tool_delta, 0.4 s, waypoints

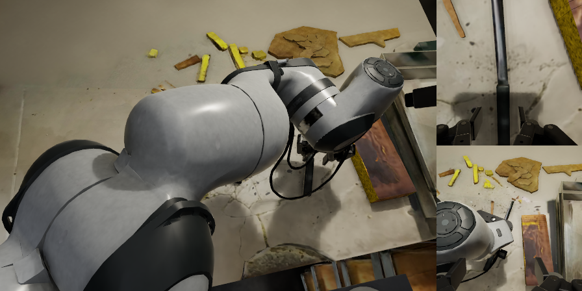R 343 376 266, -11 88 47, 99 3 16, 89. L 261 708 300, -1 100 -1, 97 1 -22, 50. Camera 772, 0 90 43, 100 0 0

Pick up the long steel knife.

L501500552500500499499
